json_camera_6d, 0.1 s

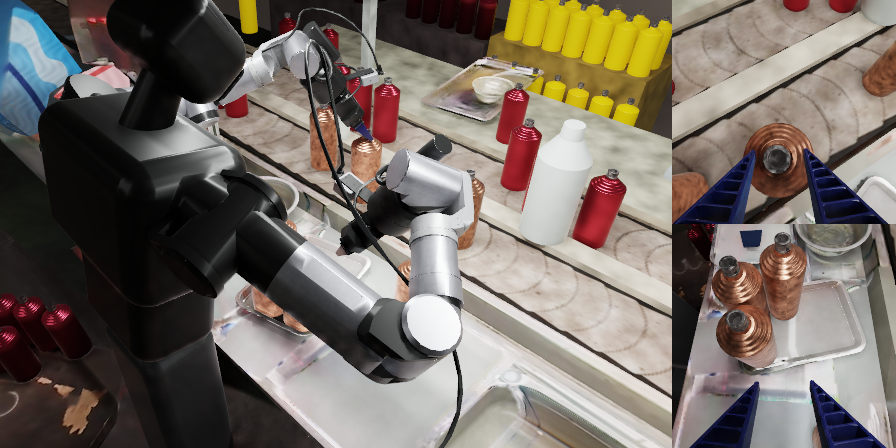R 21 43 1072, -49 33 81, 67 -46 59, 47. L 80 -231 1389, 61 50 61, 27 60 -76, 47. Camera 873, 1 -79 -62
{"right": {"position": [0.021, 0.043, 1.072], "rotation": [-0.565, -0.825, -0.004, 0.665, -0.459, 0.589], "gripper": 0.047}, "left": {"position": [0.080, -0.231, 1.389], "rotation": [0.742, -0.629, -0.233, 0.268, 0.597, -0.756], "gripper": 0.047}}

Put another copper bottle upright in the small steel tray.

{"right": {"position": [0.021, 0.043, 1.072], "rotation": [-0.566, -0.825, -0.006, 0.664, -0.460, 0.590], "gripper": 0.048}, "left": {"position": [0.080, -0.231, 1.389], "rotation": [0.742, -0.629, -0.232, 0.268, 0.596, -0.756], "gripper": 0.044}}
